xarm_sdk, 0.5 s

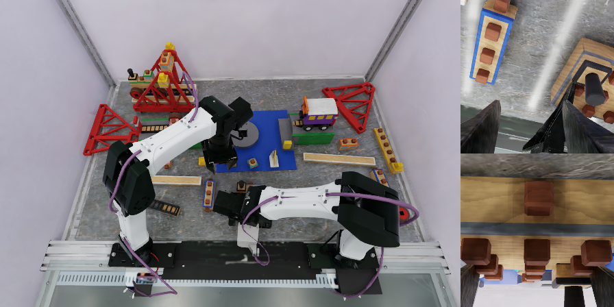R 174 -34 43, 34 -2 -94, 6 100 0, 77. L 242 62 133, 9 10 -99, 26 -96 -8, 43. Camera -110 4 850, 49 3 -87, 1 -100 -3
right.set_servo_cartesian([173.6, -34.2, 43.4, 180.0, 20.2, 176.5])
right.set_gripper_position(763)
left.set_servo_cartesian([242.1, 62.2, 133.2, -175.6, -6.6, 14.7])
left.set_gripper_position(421)

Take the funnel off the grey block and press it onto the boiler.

right.set_gripper_position(626)
left.set_servo_cartesian([221.4, 13.2, 116.4, -179.0, -0.9, 1.4])
left.set_gripper_position(414)
